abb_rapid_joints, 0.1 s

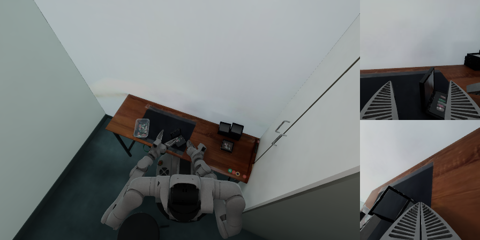R joints -120 -8 -19 -138 51 -26 -34, 440 -19 49, 82 28 -50, -13 -76 -64, 0. L joints 124 34 -1 -131 -25 11 -7, 471 130 92, 85 -46 -25, -47 -88 1, 119. Camera -182 3 1397, 52 4 -85, 5 -100 -1
T_ROB_R: MoveAbsJ [-120.2,-8.4,-19.4,-138.5,50.9,-26.1,-33.7], vmax, fine, tool0;
T_ROB_R: g_MoveTo 0.0;
T_ROB_L: MoveAbsJ [124.5,33.9,-0.6,-131.0,-24.7,10.6,-7.1], vmax, fine, tool0;
T_ROB_L: g_MoveTo 118.8;

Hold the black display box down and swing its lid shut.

T_ROB_R: MoveAbsJ [-119.5,-8.7,-20.2,-137.6,49.8,-25.9,-33.3], vmax, fine, tool0;
T_ROB_L: MoveAbsJ [123.7,34.1,0.0,-130.4,-24.1,10.2,-7.4], vmax, fine, tool0;
T_ROB_L: g_MoveTo 118.6;
